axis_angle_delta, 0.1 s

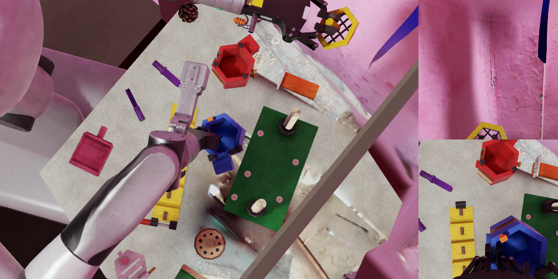R 379 16 122, 12 40 -91, 99 6 15, 8. L 533 187 397, 99 2 -10, 2 -100 -1, 13. Camera 459 -202 1343, -5 17 -98, 96 29 0

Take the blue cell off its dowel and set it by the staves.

right position: 0.0 -1.0 -1.8; rotation: -0.78 0.60 -0.17 8.5; gripper: 0.0
left position: 0.0 0.0 0.0; rotation: 0.30 0.80 -0.53 0.1; gripper: 0.0
